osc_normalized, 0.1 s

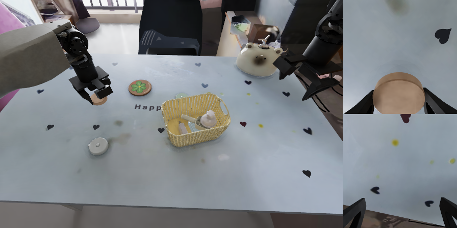R 527 -294 162, 0 0 -100, 96 28 0, 89. L 581 319 63, 0 1 -100, -70 72 0, 55. Base. Head 0 51. Camera 159 62 492, 63 0 -78, 0 -100 0

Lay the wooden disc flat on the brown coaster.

[0.000, 0.000, 0.000, 0.000, 0.000, 0.000, -0.98, 0.010, -0.009, 0.000, 0.000, 0.000, 0.000, 0.22, 0.000, 0.000, 0.000, 0.000, 0.000]
